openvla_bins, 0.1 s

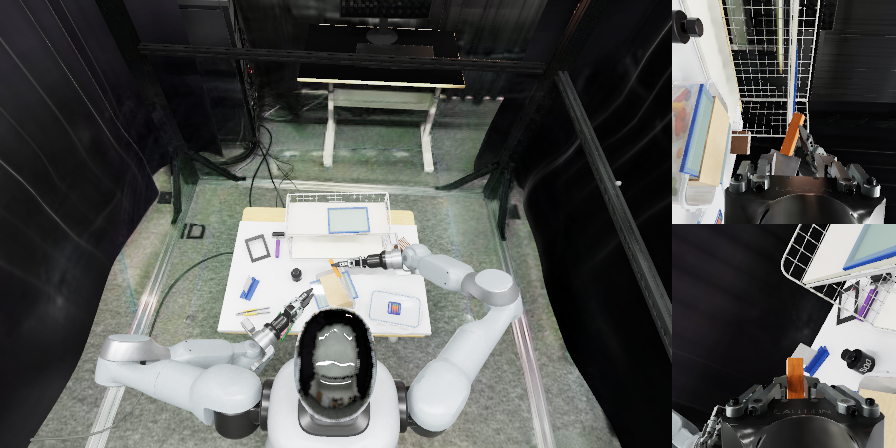R -6 148 1362, -97 12 23, 24 10 97, 18. L -85 238 1304, 67 -60 44, 1 -58 -82, 46. Camera 1406, 1 -57 -82

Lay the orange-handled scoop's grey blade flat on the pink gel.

125 129 124 118 127 139 9 128 128 128 128 128 128 111
